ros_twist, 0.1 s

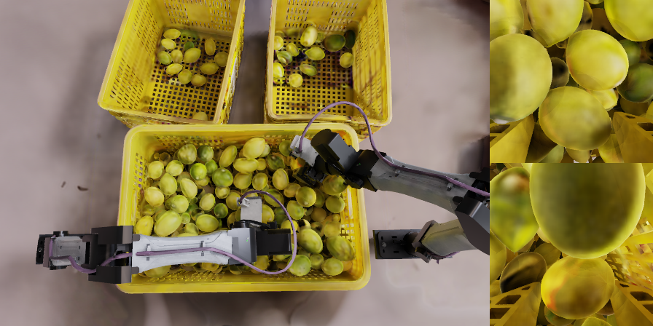R 238 -170 200, 25 43 -87, 87 -49 1, 60. L 42 -29 197, 17 -16 -97, 5 -98 17, 69. Camera 43 10 1070, 22 -1 -98, -1 -100 1

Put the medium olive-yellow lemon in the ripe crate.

right_twist: {linear: {x: 0.000, y: 0.000, z: 0.000}, angular: {x: 0.00, y: 0.00, z: 0.00}}
right_gripper: {position: 0.047}
left_twist: {linear: {x: 0.007, y: -0.004, z: 0.009}, angular: {x: -0.01, y: -0.07, z: 0.00}}
left_gripper: {position: 0.057}
